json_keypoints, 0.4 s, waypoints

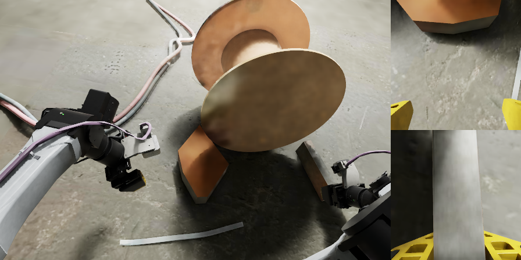R 262 -496 45, 53 11 -84, 17 -99 -2, 30. L 284 86 177, 11 -46 -88, -96 -29 3, 80. Camera -2 -7 745, 57 -9 -81, -5 -100 7
{"right": {"points": [198.8, -508.5, 146.2, 257.8, -470.8, 45.6, 266.4, -520.5, 44.6]}, "left": {"points": [271.3, 141.5, 282.8, 236.4, 71.5, 178.9, 332.0, 100.2, 175.5]}}

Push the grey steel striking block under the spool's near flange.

{"right": {"points": [239.2, -497.1, 182.5, 307.9, -478.5, 84.1, 308.5, -516.0, 84.6]}, "left": {"points": [271.3, 141.4, 282.8, 236.5, 71.5, 179.0, 332.0, 100.2, 175.6]}}
